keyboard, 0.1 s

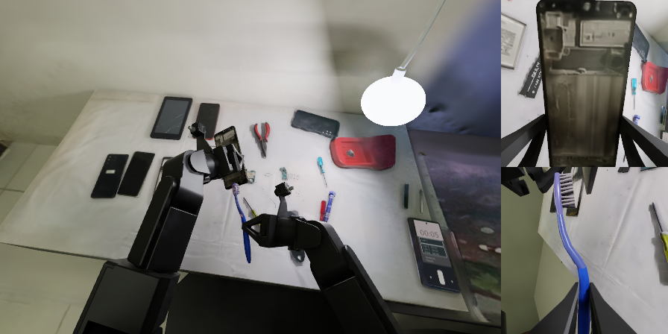R -3 534 146, -81 53 25, 58 79 19, 12. L -53 513 309, 45 73 51, 83 -55 5, 73. Base. Camera 644, 1 86 50, 100 -1 0

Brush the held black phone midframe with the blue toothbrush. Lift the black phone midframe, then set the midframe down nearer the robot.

R> d7 f3 s1 k1 l2 x12 L> x10
